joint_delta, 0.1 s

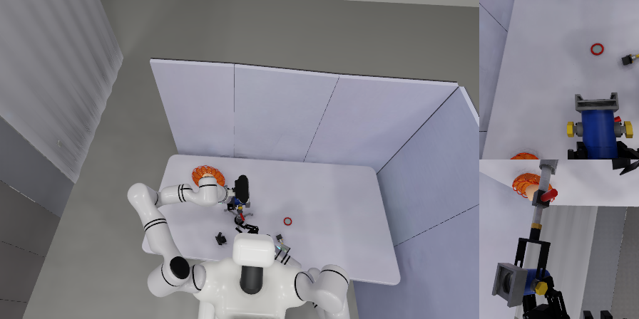R joints -37 111 -132 -113 -66 -39 234, 223 43 275, 56 83 -1, -82 54 -19, 14. L joints -69 -71 117 112 100 89 -176, 339 71 270, 28 -23 -93, -96 -10 -26, 40. Camera -119 42 1399, 50 1 -86, 6 -100 2

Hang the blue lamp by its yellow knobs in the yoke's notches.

R501499499500501501499501 L502498503502505497499487
